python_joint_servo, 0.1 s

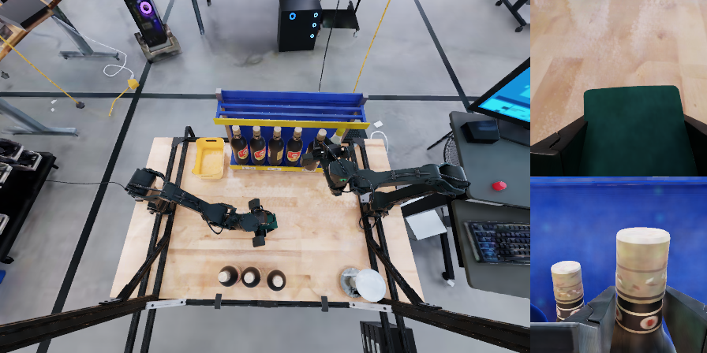R joints -2 69 42 20 75 6, 184 -183 295, 98 20 -5, 20 -98 4, 28. L joints -14 107 55 12 -20 -13, -72 -12 75, 14 -79 -60, -99 -16 -2, 51. Camera -252 7 929, 41 1 -91, 2 -100 0
right.servo_j([-0.036, 1.197, 0.730, 0.345, 1.307, 0.110])
right.gripper.move(0.028)
left.servo_j([-0.252, 1.867, 0.966, 0.212, -0.351, -0.230])
left.gripper.move(0.051)

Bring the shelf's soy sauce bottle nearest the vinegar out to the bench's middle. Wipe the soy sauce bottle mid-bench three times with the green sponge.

right.servo_j([0.169, 1.128, 0.677, 0.346, 1.324, 0.109])
right.gripper.move(0.000)
left.servo_j([-0.238, 1.705, 0.937, 0.041, -0.455, -0.325])
left.gripper.move(0.009)
